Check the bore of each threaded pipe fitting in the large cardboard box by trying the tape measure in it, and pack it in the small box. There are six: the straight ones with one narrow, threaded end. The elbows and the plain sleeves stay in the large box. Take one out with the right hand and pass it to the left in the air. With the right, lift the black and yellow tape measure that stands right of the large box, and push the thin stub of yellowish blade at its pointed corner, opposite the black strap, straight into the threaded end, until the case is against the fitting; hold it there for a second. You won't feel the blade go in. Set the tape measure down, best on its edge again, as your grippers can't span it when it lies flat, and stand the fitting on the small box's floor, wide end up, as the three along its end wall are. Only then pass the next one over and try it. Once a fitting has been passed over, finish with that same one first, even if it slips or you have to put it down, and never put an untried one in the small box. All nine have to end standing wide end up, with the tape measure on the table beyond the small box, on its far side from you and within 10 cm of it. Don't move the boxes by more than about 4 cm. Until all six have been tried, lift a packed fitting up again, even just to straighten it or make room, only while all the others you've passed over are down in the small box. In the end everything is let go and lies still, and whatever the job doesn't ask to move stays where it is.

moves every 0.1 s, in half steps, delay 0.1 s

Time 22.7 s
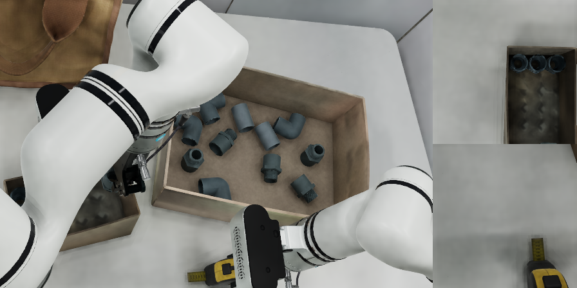C561 R567707295483599500487498599032e623634266 L520683318500600500467500594024e490607276

hold
hold
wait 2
R500500500500500500515 L502512502
R500500500500500500515 L504526503
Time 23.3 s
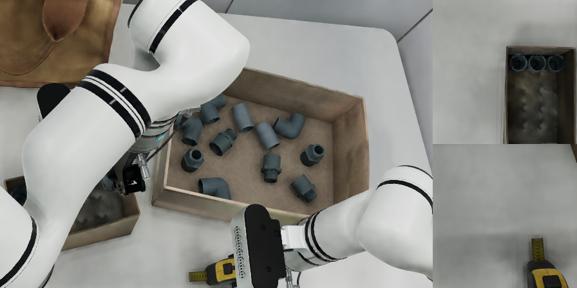C561 R568707295484599500487498599032e624634266 L520684318500600500467500594024e490607276

R500500500500500500513 L506552499
L506574499
R502484500 L504580497
R504470501 L506576497
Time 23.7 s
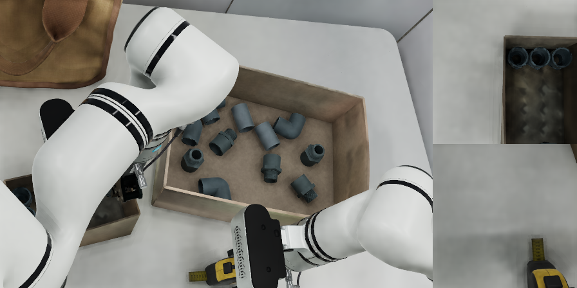C561 R568706295484599500487498599045e624634267 L521695319500600500467500594024e493609275

R509442505500508500500 L506560499
R515422508498516500500e504478531 L506546499
R514412516496536497494 L506528501
R515410524495552493494 L504518499
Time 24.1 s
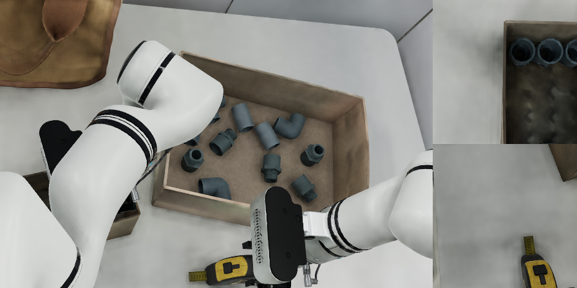C561 R570693296484599500498499600044e624631271 L521706319499600500467500594024e498611273

R516430534495562493500 L504506501500500498514e496498501
R514452542495568495500 L502502498500498498510e492498503
R519480551495574495500e496474530 L502500498500498498508
R520498559497576496500e502474527
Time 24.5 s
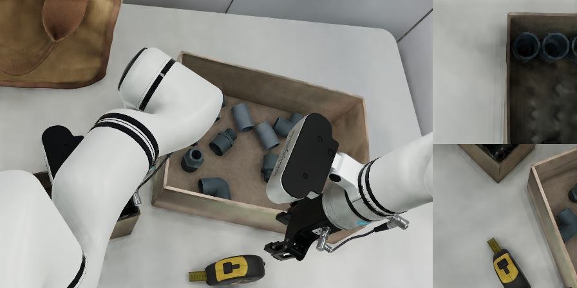C561 R573681304489599503546503589040e619627278 L522708318500600500467500594033e498611273

R525504566499576496500 L496484499
R523504566501576496500 L496468499
R522504563500576498500 L494436501
R518504561500576498500 L492412499
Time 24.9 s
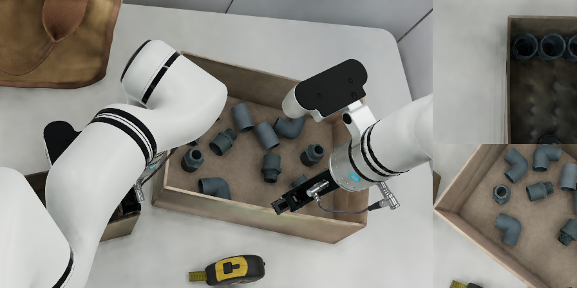C561 R579682317495600506587502550040e617624282 L523702318500600500467500594033e494610274

R518506559502574498500 L491410493504518488500
R516506559502570500500e485482518 L494420483507534477500e402504491
R512504542502550500500e492482515 L486452468513552465506e376530459
R510498532502532500500 L489474458520570456506
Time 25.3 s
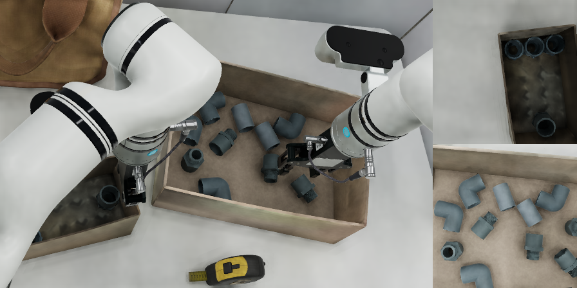C561 R583683328500600508600500500040e614621284 L524685316513599504487498599034e481611272

R502500514502516500500 L486488452529572451500
R501500506 L492488453535570450500
L495490451543566453500
L498488451549564452500
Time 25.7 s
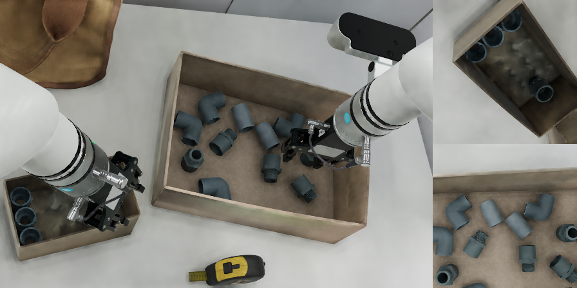C561 R584683331501600509599500489040e613620285 L525681308545589508534475591038e461619258

L499486449555558453500
L498486451559552451500
Re507492505 L503486450561544454500e514540423
Re509492505 L509482451563540454500e527534449
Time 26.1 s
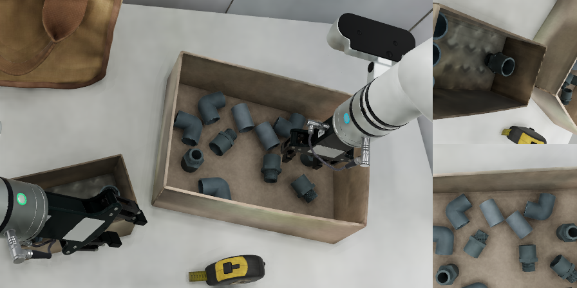C561 R584683331501600509599500489040e613620285 L524678299579560512552424540039e454627237

L512488459545526466500
L509488475528516475500
L506492489514508488500
L504496497
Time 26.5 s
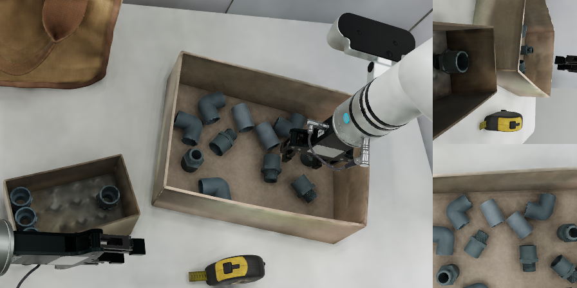C561 R584683331501600509599500489040e614620286 L525676293591539512539408506039e458631232

L504494499
L504496499
hold
hold
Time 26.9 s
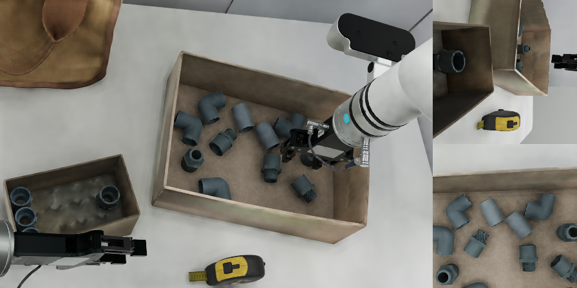C561 R584683331501600509599500489040e614619286 L525675292592538512537407504039e458631232

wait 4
R500514502
R500530502
R500564502
R497588504
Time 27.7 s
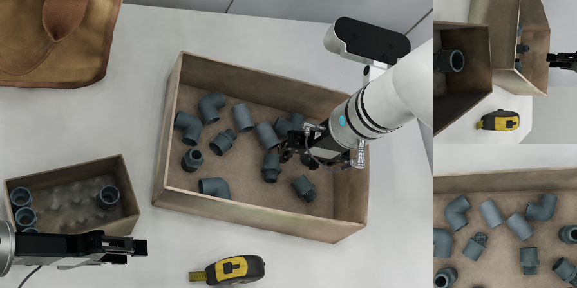C561 R584687332501600510599500489040e614621285 L526675292592537512537407504039e458631232

R498596502
R495592505
R496576503
R496558501
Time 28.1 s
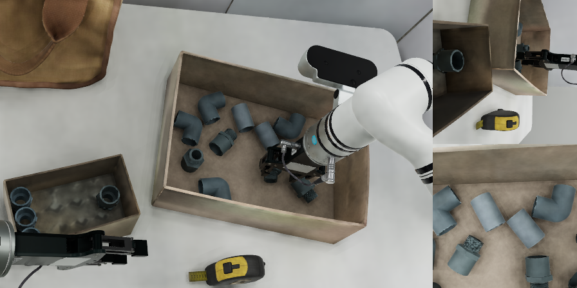C561 R584706333501600509599500489040e612625282 L526675292592537512537407504039e458631232

R496536501
R496520499
R496508499498498500460
R498502500498498500460
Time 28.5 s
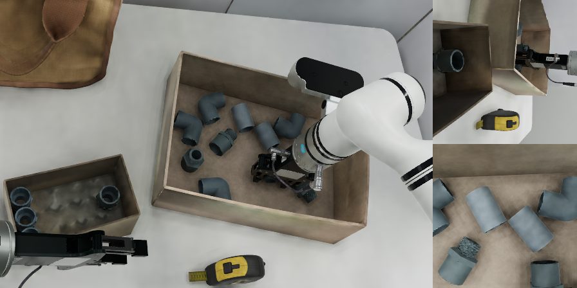C561 R584712333501600509599500489033e610626281 L526675292592537512537407504039e458631232

R496500501500498500473
R496500501500500500481
R498500500500500500481
R498498500500500500481
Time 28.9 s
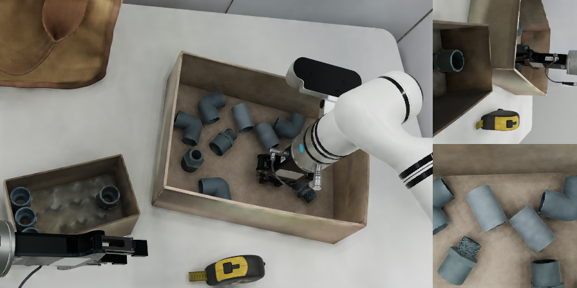C561 R584713333501600508599500489019e610625281 L526675292592537512537407504039e458631232

R498480498
R500462498
R502424498499488504490
R504394497499478504490
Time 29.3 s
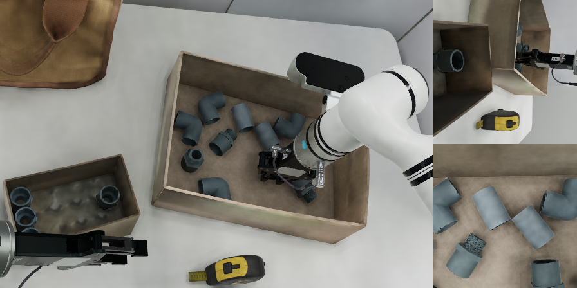C561 R583707333500600508600500492019e611624282 L526675292592537512537407504039e458631232

R497386492501456508490
R488390482500434512490
R463420461502422516490
R439446441504416517490
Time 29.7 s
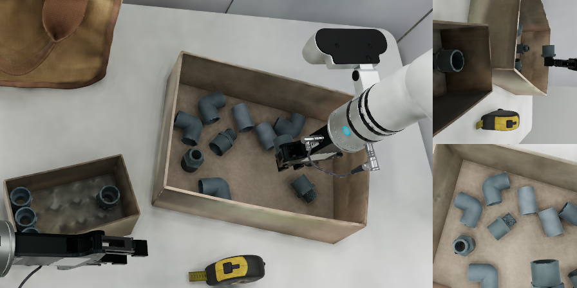C561 R579685329490599507595508531019e618620284 L526675292592537512537407504039e458631232

R418474420506414519490
R411488413511412520490
R403502408515412522490
R399508410517414524490
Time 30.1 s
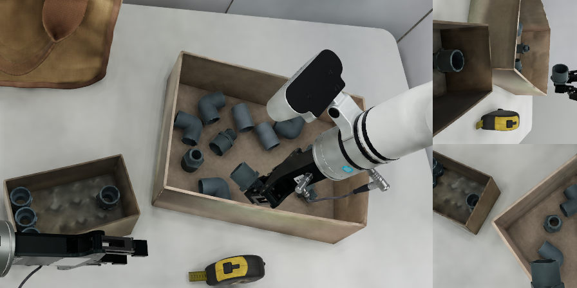C561 R563680314473596502555513583019e620622282 L526675292592537512537407504039e458631232

R403514412519418525490
R406516417523422525490
R432512438517446521490
R455506460510466513490
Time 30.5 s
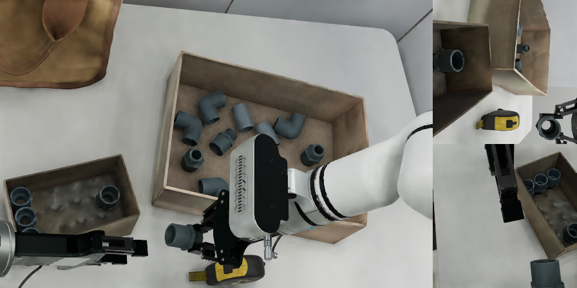C561 R545682299460591497502504600019e620627277 L526675292592537512537407504039e458631232

R480504481505484507490
R493500493
hold
hold
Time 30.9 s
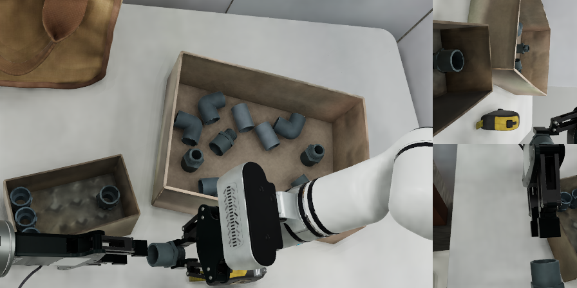C561 R540683294455589495487500599019e620629275 L526675292592537512537407504039e458631232

hold
L506502501500498502500
L514506502499496506500
L526512501501494508500
L534514503501494510500
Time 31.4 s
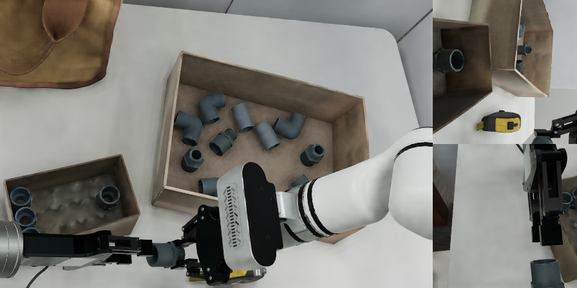C561 R540683294454589495487500599019e620629275 L528676292591540514540408505039e459632230

L532516502501496506500
L528514504
L520512503
L514506502
